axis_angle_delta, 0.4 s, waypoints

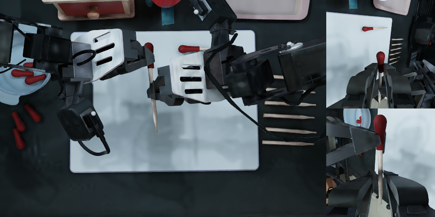R -67 -7 156, -4 69 -72, 6 -72 -69, 5. L -16 10 159, -1 -71 -71, 6 -71 71, 7. Camera -129 -5 714, 7 -2 -100, -2 -100 2

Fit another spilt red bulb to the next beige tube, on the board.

right position: 2.8 0.0 -0.3; rotation: -0.32 0.07 -0.95 3.7; gripper: 0.0
left position: -1.6 0.1 0.1; rotation: 0.01 -0.03 -1.00 2.5; gripper: 0.0
